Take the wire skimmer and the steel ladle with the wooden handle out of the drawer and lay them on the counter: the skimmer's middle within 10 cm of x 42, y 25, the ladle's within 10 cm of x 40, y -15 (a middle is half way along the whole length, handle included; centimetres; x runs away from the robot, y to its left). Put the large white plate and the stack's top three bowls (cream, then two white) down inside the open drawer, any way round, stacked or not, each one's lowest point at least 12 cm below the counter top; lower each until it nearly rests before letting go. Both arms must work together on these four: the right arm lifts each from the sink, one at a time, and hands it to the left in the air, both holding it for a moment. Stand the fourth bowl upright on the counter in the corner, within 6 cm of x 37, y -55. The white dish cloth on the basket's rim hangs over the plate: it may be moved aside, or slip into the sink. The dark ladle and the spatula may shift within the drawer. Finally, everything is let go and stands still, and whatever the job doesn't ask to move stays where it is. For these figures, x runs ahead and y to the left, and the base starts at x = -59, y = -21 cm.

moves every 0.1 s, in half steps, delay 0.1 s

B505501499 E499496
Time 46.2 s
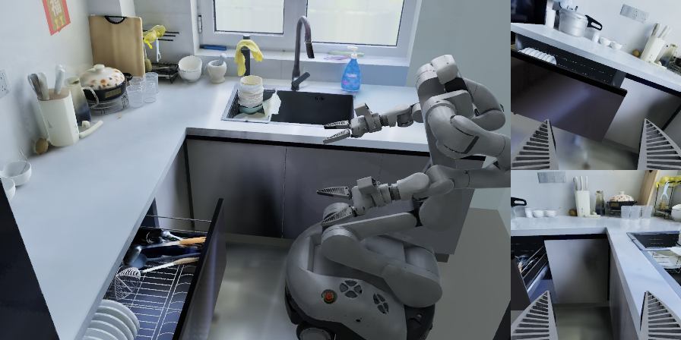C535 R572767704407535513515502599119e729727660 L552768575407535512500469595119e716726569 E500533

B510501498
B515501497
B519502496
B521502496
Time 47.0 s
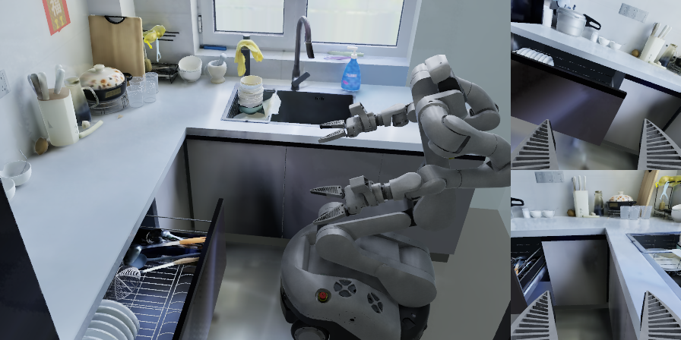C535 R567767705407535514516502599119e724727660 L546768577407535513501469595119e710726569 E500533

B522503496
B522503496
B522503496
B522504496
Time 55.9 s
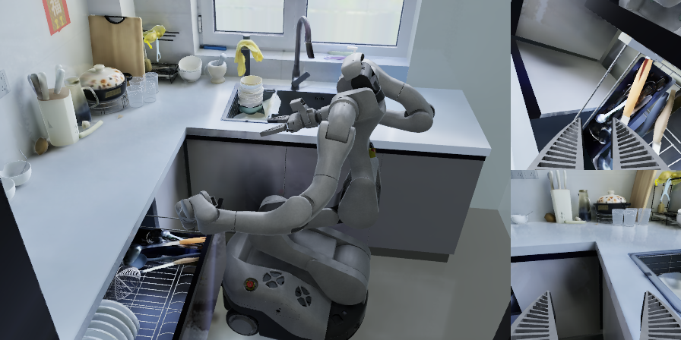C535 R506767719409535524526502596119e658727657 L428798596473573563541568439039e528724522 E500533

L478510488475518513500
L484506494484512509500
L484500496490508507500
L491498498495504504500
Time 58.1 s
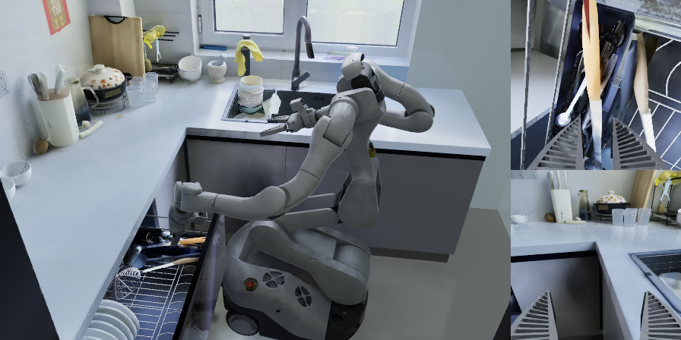C535 R506767719409535524526502596119e658727657 L415826598472591530515535408039e510728538 E500533

L482536516
L485524513
L490512507501500502462
L494502502501500502462
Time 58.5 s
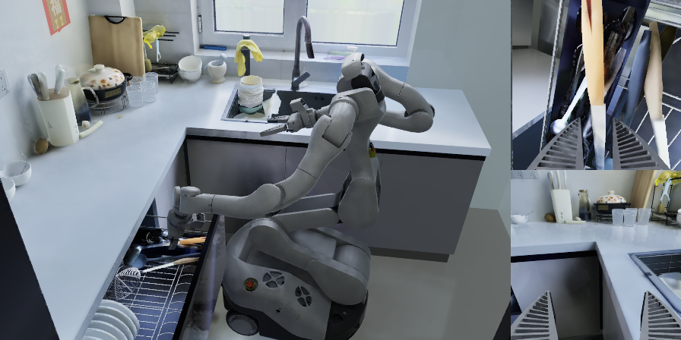C535 R506767719409535524526502596119e658727657 L413833601471591530515535408029e507729542 E500533

L496498499500500500482
L496500499500500500484
L496498501500500500484
L501500502500500500484
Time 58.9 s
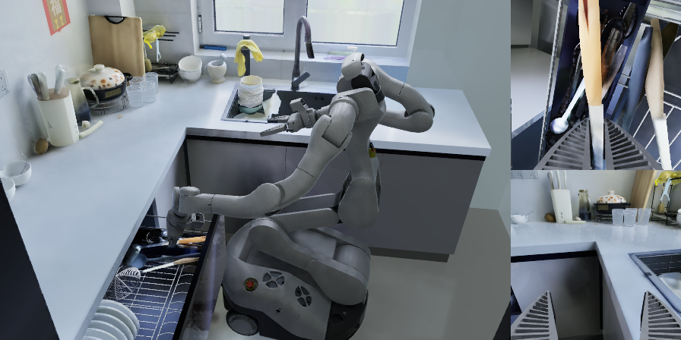C535 R506767719409535524526502596119e658727657 L412833601471591530515535408017e507729543 E500533

hold
hold
hold
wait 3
R493498498502496499460 L498486499
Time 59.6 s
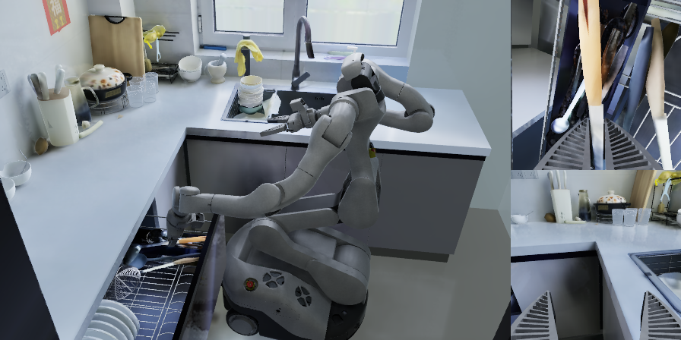C535 R506767719409535524526502596119e658727657 L412833601471591530515535408017e507729542 E500533

R488494495504490499460 L495472497
R476486490508482498460 L492446488501500504490
R465478485510474497478 L489426476504500505490
R453470480514464498487 L497422466505496505490
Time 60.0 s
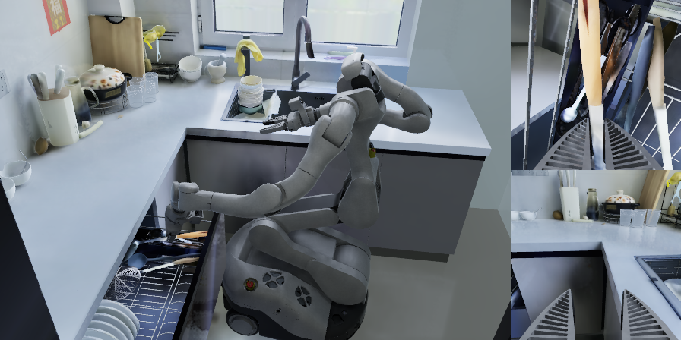C535 R504766718408536517518498598059e656732663 L411825601470590531515537408017e508728540 E500533

R444464476518460497500 L502420464507492504490
R439460474520456497500 L513432480508482500490
R436456472520454498500 L519446493509474495490
R438460478520456498500e411552671 L526458511512470490490
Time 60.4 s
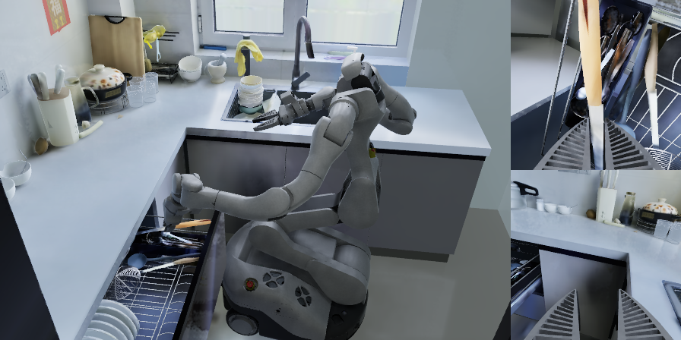C535 R494761713408538495489486598051e647748686 L412808597465587535523544413017e514726533 E500533

R438462480522456496500e403526673 L530462519511466487490
R440464479522456496500 L532462526513464486490e526496476
R441462483522456496500 L533460530515464487490e523486473
R442460485522456496500 L529462506510462491490
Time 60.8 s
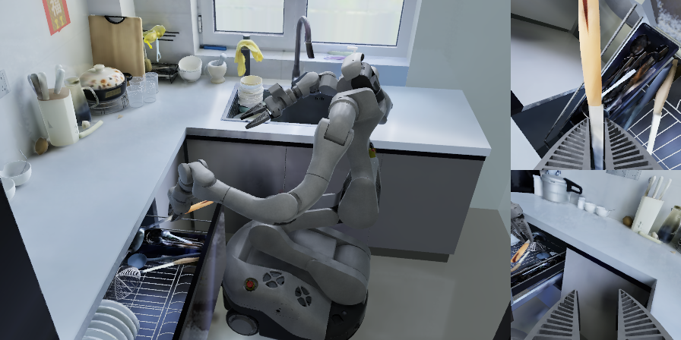C535 R484755707415543471458475587051e628753717 L418799602465587535546549426017e520728529 E500533

R440458486522456498500 L532466503508462492490
R444460487522458498500 L538474502507466494490e527490478
R446460492520462498500 L538478495503466497490e525478472
R451464503521466500500 L536482473498466501490
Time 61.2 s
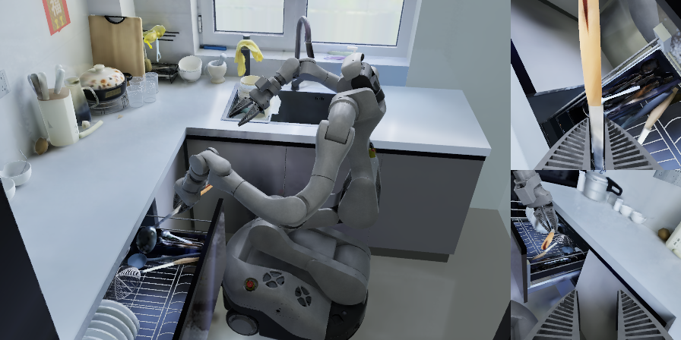C535 R474750703428551453433467567051e608744740 L424792603461587531566550443017e525728525 E500533

R454468515523468502500 L537486469496466501490
R460476528526472503500 L540490464495466504490e517460472
R463476539526474505500 L536486457492466508490
R470486554528476505500e456436535 L522474467492472517490
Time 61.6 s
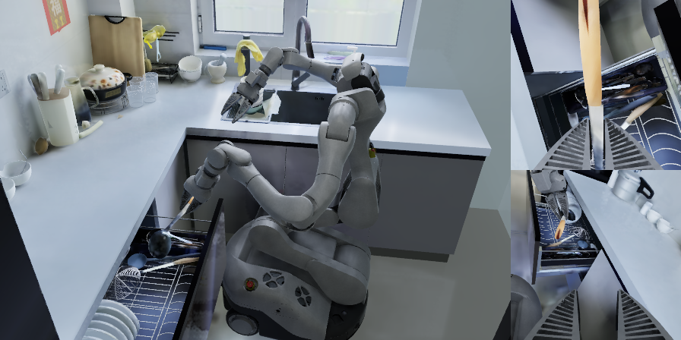C535 R467747705440560446420460545051e594731752 L431788597453586518576551460017e529723520 E500533

R470488564529478506500e460444528 L514464484493478521490e489460491
R472496585534478509500 L495446505493488527490e477458498
R473500595539478512500 L467422516494496537490
R474502599539478512500 L446402538496506545490
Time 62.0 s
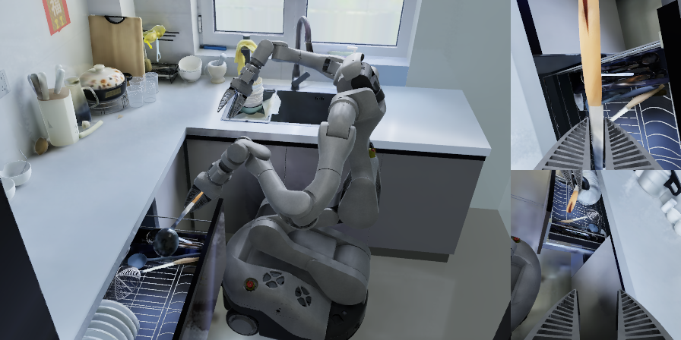C535 R462751720448571452415450517051e585722756 L432779596435576507570563466017e526717520 E500533

R477506596538476510500 L441402556497512547490e473500516
R475508594538476510500e460476505 L432400567497514547490e467510524
R474506592537476513500e462472506 L421396566497514547490
R473498603539476514500 L412420572497514532490
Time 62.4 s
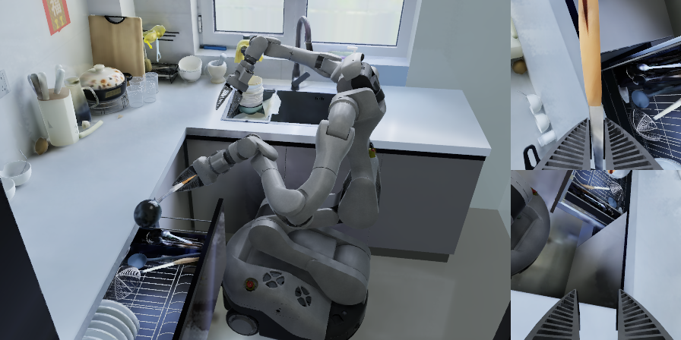C535 R459756739451580464418444488051e576719756 L419761608416552512543580458017e520719524 E500533

R476506600539476512500 L408446574494514516490
R480512593538476508500 L405462570493512504490
R484516592537476506500e459472501 L410480565495510495490
R498514590532478502500e461466503 L415488559495508489490
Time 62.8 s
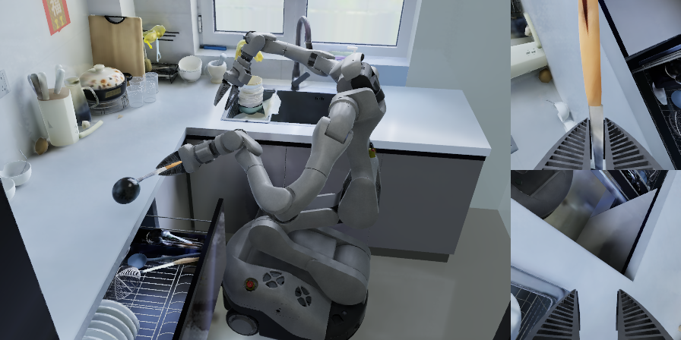C535 R456761756453585476424447462051e569717756 L405757619415550516538579451017e512722532 E500533

R513508590526480497500 L418492554494506487490
R532512578518486491500 L420492554494506487490e434464560
R547518564510488485500 L421494553495508489490e438456559
R555518555505494482500 L423484543496506493490
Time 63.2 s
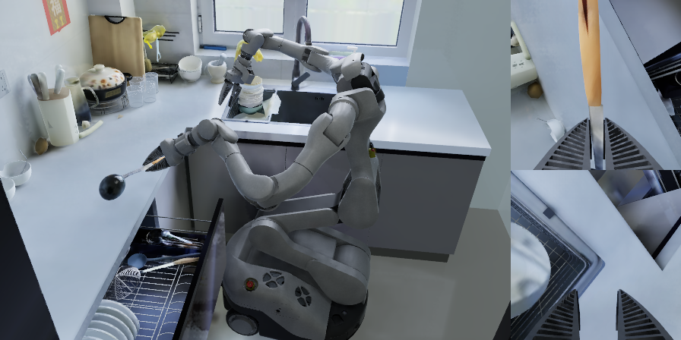C535 R462767773461591484427459445051e562711756 L390760630423561517544572446017e500719544 E500533

R548498545501498483500 L434492539496504493490
R544494538500498485500 L451506532498504494490
R531484535500498492500 L460510528499504496490
R524490525500500494500 L466524520e481480528
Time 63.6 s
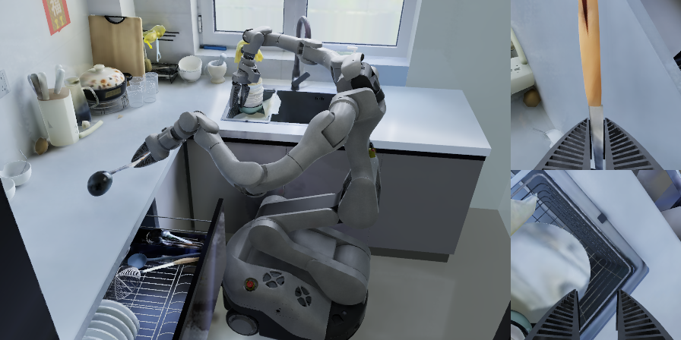C535 R476772782476596484423471442051e556703755 L378762637427566518547567443017e492714554 E500533

R519494517500500492500 L468532519e485484527
R514496513500500494500e470480488 L471520506
R505490509501498498500 L478516504
R499490504 L488510503
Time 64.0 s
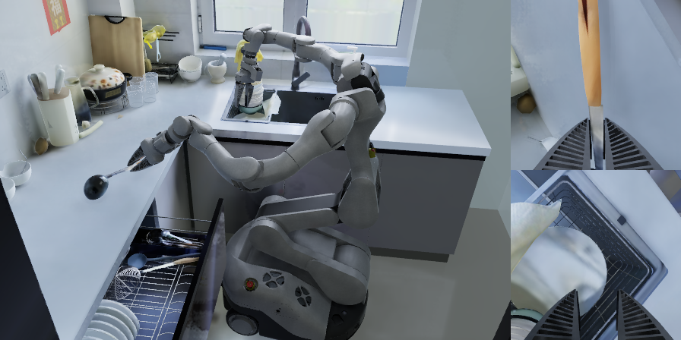C535 R480773784481597485422476443051e551699753 L374768639427566518547567442017e490713558 E500533

R501496502 L495500504
L497496503
L498496501
L498496501
L498496501
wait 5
L498500501500500500526
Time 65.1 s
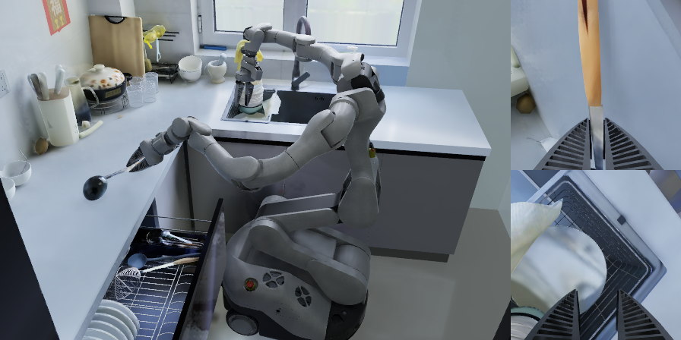C535 R480772785481597485422476442051e551699754 L373769640427566518547567443017e490713559 E500533

L500500500499500498526
L500502500499500498523
L502504501
L502504501
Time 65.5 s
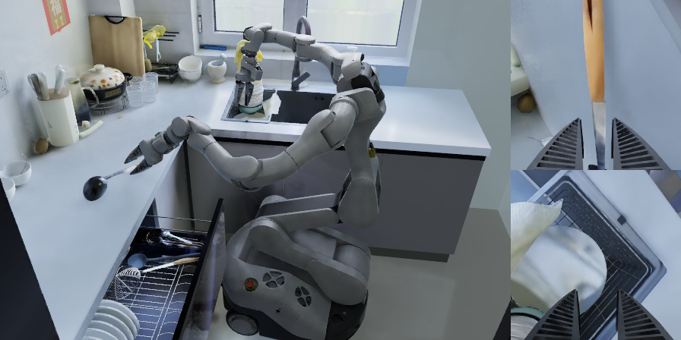C535 R480772785481597485422476442051e551699754 L372768639427566518546567442041e490713559 E500533

L502504501
hold
hold
hold
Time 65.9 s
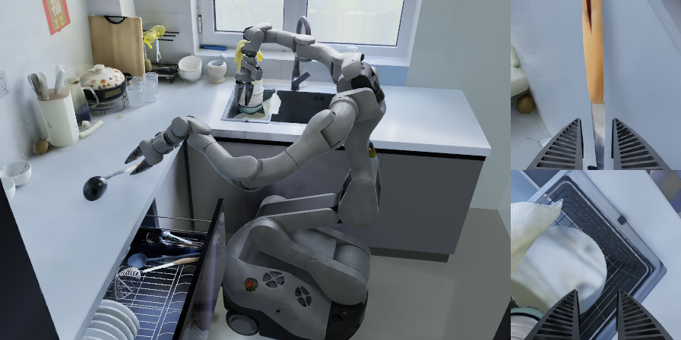C535 R480772785481597485422476442051e551699754 L373769640428566518547567442041e490713559 E500533

L510492497
L519482495
L536470481502500499500
L550466471505500495500
L554480456509504487500
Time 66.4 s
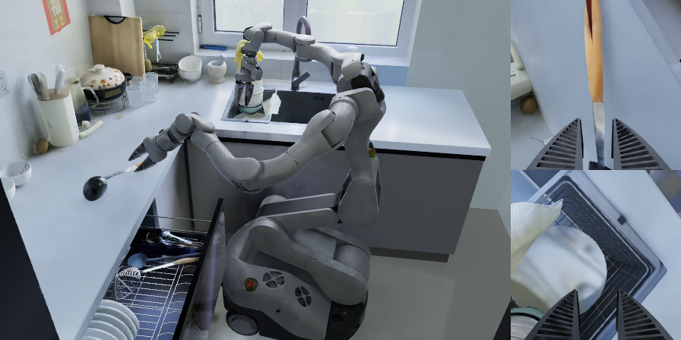C535 R480772785481597485422476442051e551699754 L379764639429567520547567442041e492712554 E500533

L553492444514508482500e534466416
L555508430516512477500e545458408
L550502419518510474500
L557512409519512470500
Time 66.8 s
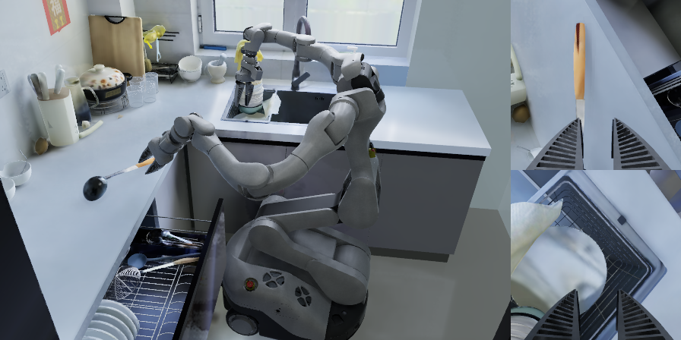C535 R480772785481597485422476442051e551699754 L392762628444575536554566448041e500705537 E500533

L565520405522516467500
L566534394516518468500
L564546388509520473500
L557562393500524484500
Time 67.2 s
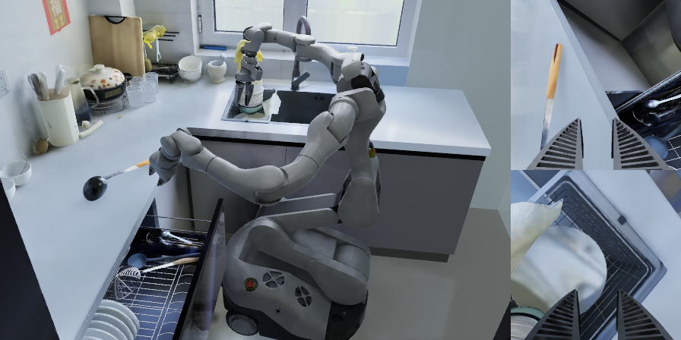C535 R480772785481597485422476442051e551699754 L405766613465579551561560448041e508700527 E500533

L548572399492526494500
L543586409484528500500
L536590413479528506500
L533584424481526507500
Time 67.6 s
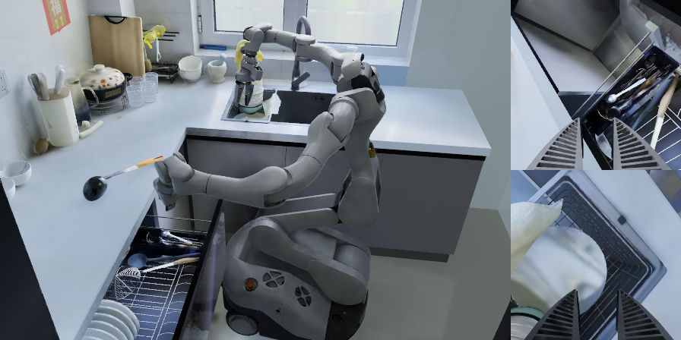C535 R480772785481597485422476442051e551699754 L414781594478584550552554433041e510699525 E500533

L532580431483524507500
L525566443485520506500
L522554452488518503500
L516538468492512502500
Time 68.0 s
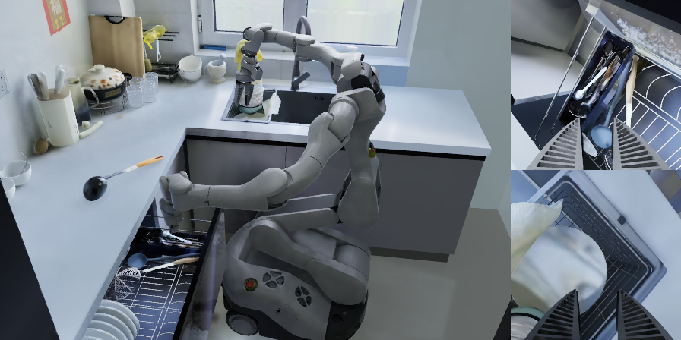C535 R480772785481597485422476442051e551699754 L420797580482589542536546419041e510700526 E500533

L510522483494508502500
L504512491
L501504496
hold
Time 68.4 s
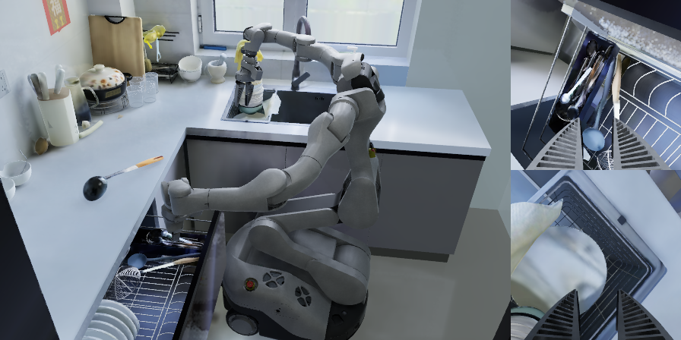C535 R480772785481597485422476442051e551699753 L422800577483590541532544417041e509701526 E500533

hold
R499508498501500498500 L496514499499498502500
R498514494503498495500 L491526498495498504500
R498524492507498494500 L483552492489494505500
R497532490508498492500e519496509 L474570495488492508500
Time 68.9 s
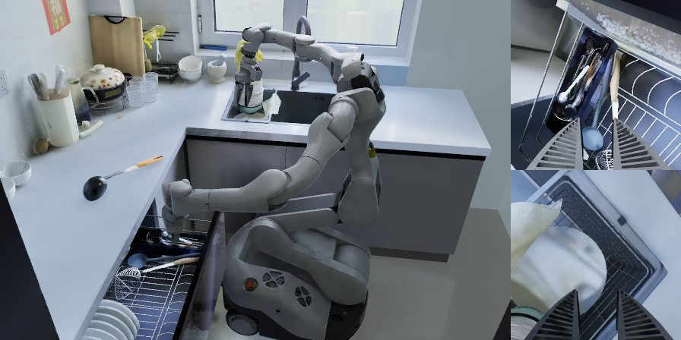C535 R480774784483598486423478441051e551699753 L420804577480590538532543415041e510703526 E500533

R498548484509498487500e507496504 L472584496486492508500
R486550481515498485500 L472588496484492509500
R480556474515496485500 L473588499486492508500
R487564475513496486500 L473586501486492508500
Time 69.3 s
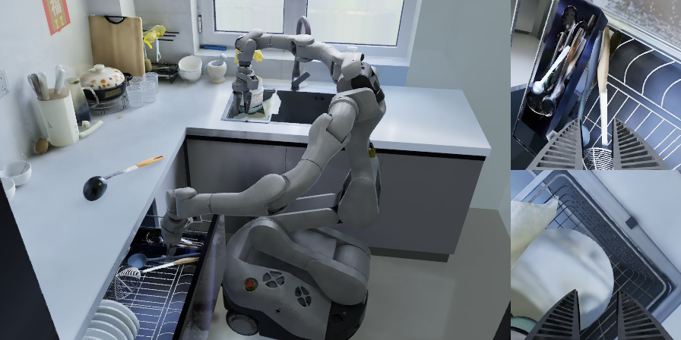C535 R479784780493600494422490438051e552699754 L414820575473593527534535413041e509709529 E500533

R493564481509496489500 L476574505491494507500
R494556487506498492500 L479562508495496504500
R496552495 L481552505
R497550497e489506491 L477544513e483528534
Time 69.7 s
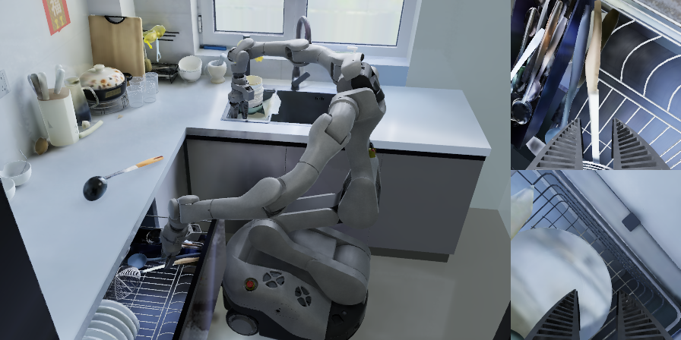C535 R478794777499600499423499436051e548703751 L411835575470593520536530412041e506715534 E500533

R500540500e495500497 L480534512e485522529
R488514501 L494530516
R489508499 L494514508500500500460
R497510503 L495502504501500502460
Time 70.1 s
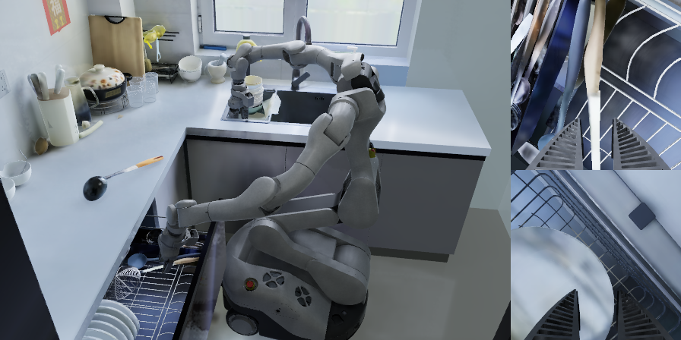C535 R478801777500600499423500436051e546704749 L408841577469593519536530412031e503719539 E500533

R499510502500500500460 L498500501501500502479
R501508504500502500460 L499500496500498500488
R502506501500500500468 L496500495498498501488
R503506503502500499473 L496500495498498501488
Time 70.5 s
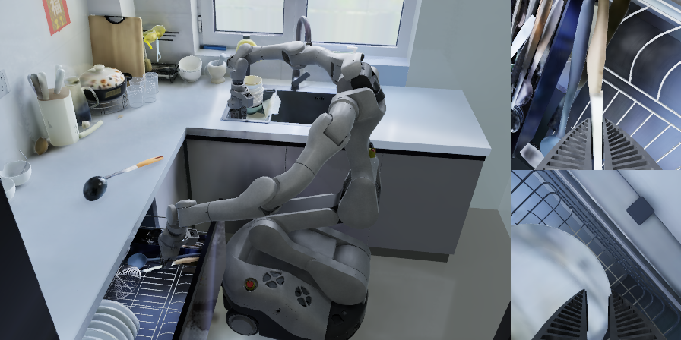C535 R477801777499600499423499436028e546704749 L408841577469593520536531412013e503719540 E500533

R502506501502500499473 L496500499
R501506502500502500473
R501506504
R502506501
